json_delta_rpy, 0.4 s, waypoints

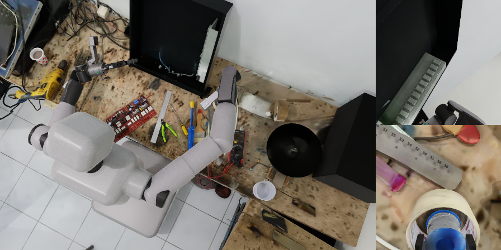R 547 -280 72, 0 0 -100, 50 87 0, 46. L 474 164 254, 48 -83 29, -58 -5 82, 63. Camera 18 -335 1482, 23 11 -97, 42 -91 0

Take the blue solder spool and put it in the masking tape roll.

{"right": {"position": {"x": 0.0, "y": -1.1, "z": -6.9}, "rotation": {"roll": 0.3, "pitch": -0.1, "yaw": 0.0}, "grip": 0.46}, "left": {"position": {"x": 0.0, "y": 0.0, "z": 0.2}, "rotation": {"roll": 0.1, "pitch": 0.1, "yaw": 0.0}, "grip": 0.91}}
